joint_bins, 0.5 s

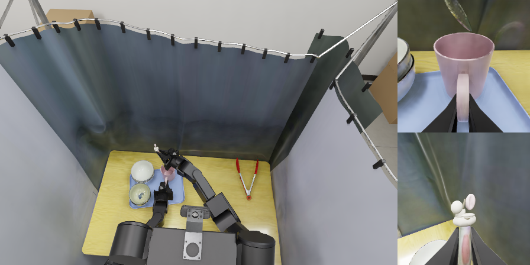R joints -30 -10 36 -75 -16 21 15, 485 213 260, 50 87 1, 87 -50 0, 14. L joints -7 -18 -28 97 16 29 -7, 405 182 60, 96 -1 -26, -1 -100 0, 11. Camera -137 -8 1357, 57 2 -82, 7 -100 2

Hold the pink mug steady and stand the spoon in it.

128 136 139 160 112 127 96 0 128 128 128 126 130 127 130 0
